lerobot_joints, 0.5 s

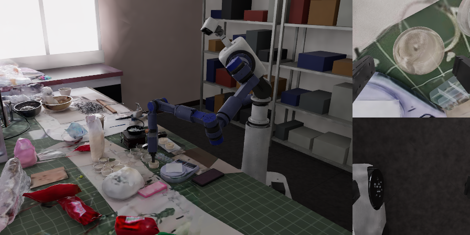R joints -95 78 100 -103 20 46 -8, 270 -432 -267, 24 -2 -97, -1 -100 2, 82. L joints 4 38 -34 -95 -65 90 -45, 549 547 60, -1 1 -100, 18 -98 -1, 68. Base. Head 26 61. Camera 182 2026 839, 15 -93 -34, -99 -16 0
{"right_j1.pos": -95.5, "right_j2.pos": 77.8, "right_j3.pos": 100.4, "right_j4.pos": -103.1, "right_j5.pos": 19.6, "right_j6.pos": 46.1, "right_j7.pos": -8.2, "right_grip.pos": 100, "left_j1.pos": 3.7, "left_j2.pos": 37.8, "left_j3.pos": -34.0, "left_j4.pos": -94.7, "left_j5.pos": -64.7, "left_j6.pos": 89.7, "left_j7.pos": -45.0, "left_grip.pos": 82, "forward.pos": 0.0, "left.pos": 0.0, "turn_left.pos": 0.0, "pan.pos": 26.0, "tilt.pos": 61.0}

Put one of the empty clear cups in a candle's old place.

{"right_j1.pos": -95.5, "right_j2.pos": 77.8, "right_j3.pos": 100.4, "right_j4.pos": -103.1, "right_j5.pos": 19.6, "right_j6.pos": 46.1, "right_j7.pos": -8.2, "right_grip.pos": 99, "left_j1.pos": 4.0, "left_j2.pos": 38.5, "left_j3.pos": -33.9, "left_j4.pos": -94.5, "left_j5.pos": -64.1, "left_j6.pos": 89.1, "left_j7.pos": -45.4, "left_grip.pos": 88, "forward.pos": 0.0, "left.pos": 0.0, "turn_left.pos": 0.1, "pan.pos": 25.9, "tilt.pos": 60.9}
